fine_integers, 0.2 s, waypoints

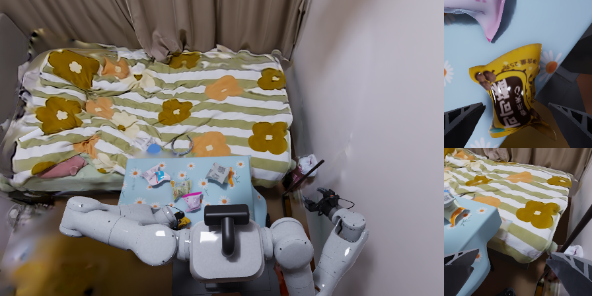R 250 -413 241, 75 31 -58, 37 -93 -2, 79. L 163 235 47, 11 -8 -99, -83 -55 -5, 71. Camera -113 29 1383, 47 -3 -88, -3 -100 2
25008,-41294,24107,-25937,-4864,-13318,7880,16257,23513,4733,27456,-14761,2182,7079

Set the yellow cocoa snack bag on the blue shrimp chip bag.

25008,-41294,24107,-25937,-4864,-13318,7880,16269,23561,3705,27482,-14779,2164,7064
